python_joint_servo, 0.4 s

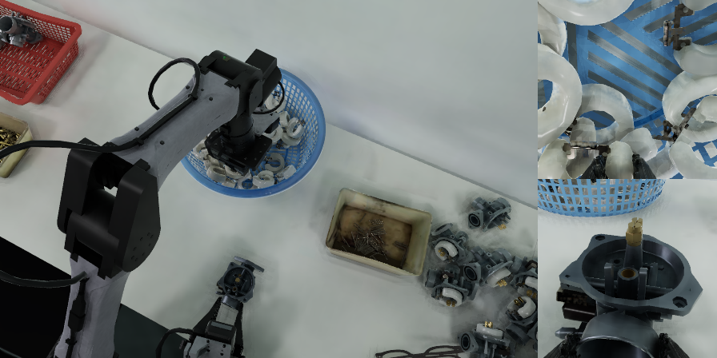R joints 84 119 36 46 68 36, 192 94 36, 96 19 -21, 20 -98 1, 37. L joints -4 133 113 -75 4 -1, 426 190 47, -10 -6 -99, -6 -100 6, 14. Camera 160 -5 770, 34 18 -92, 44 -90 -1
right.servo_j([1.471, 2.083, 0.620, 0.807, 1.192, 0.620])
right.gripper.move(0.037)
left.servo_j([-0.078, 2.323, 1.978, -1.316, 0.063, -0.012])
left.gripper.move(0.014)

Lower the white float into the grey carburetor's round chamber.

right.gripper.move(0.034)
left.servo_j([-0.081, 2.318, 1.978, -1.314, 0.058, -0.016])
left.gripper.move(0.000)
